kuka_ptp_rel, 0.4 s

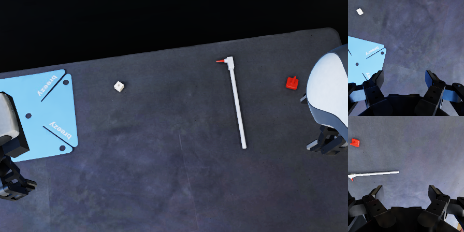R joints -1 -18 -14 -148 14 129 30, 411 -309 234, 5 26 -97, -99 13 -1, 78. L joints -6 -18 3 -151 -19 136 41, 415 192 225, 5 -24 -97, -97 -25 1, 71. Camera 144 -26 1000, 38 -6 -92, -15 -99 0

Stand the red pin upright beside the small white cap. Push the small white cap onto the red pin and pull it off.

R: PTP_REL {A1 1.18, A2 9.19, A3 -4.70, A4 4.48, A5 10.32, A6 1.36, A7 -8.61}
R: GRIP(69.9)
L: PTP_REL {A1 -3.31, A2 7.92, A3 1.09, A4 2.01, A5 -11.25, A6 7.63, A7 3.40}
L: GRIP(65.8)
